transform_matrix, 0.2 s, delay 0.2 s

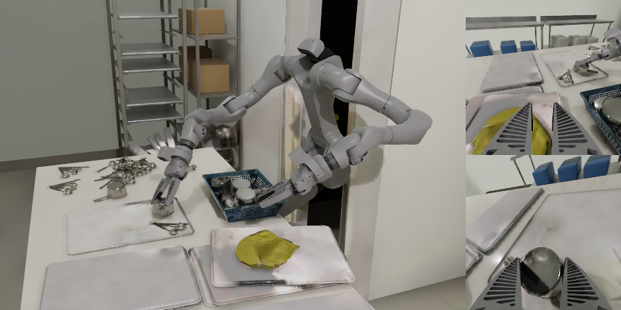R 688 122 67, 55 52 -66, 41 -85 -32, 82. L 409 450 176, 80 -26 -53, -31 -95 0, 39. Camera 969 1687 830, -32 -88 -34, -94 34 0
right matrix: 0.726 0.413 0.550 0.688 0.094 -0.852 0.516 0.122 0.681 -0.323 -0.657 0.067; gripper: 0.082
left matrix: 0.507 -0.313 0.803 0.409 -0.168 -0.950 -0.264 0.450 0.845 -0.001 -0.534 0.176; gripper: 0.039

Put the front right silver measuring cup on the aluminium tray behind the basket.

right matrix: 0.721 0.417 0.553 0.693 0.098 -0.852 0.514 0.123 0.686 -0.317 -0.655 0.060; gripper: 0.042
left matrix: 0.507 -0.313 0.803 0.409 -0.168 -0.950 -0.264 0.450 0.846 -0.001 -0.534 0.176; gripper: 0.041
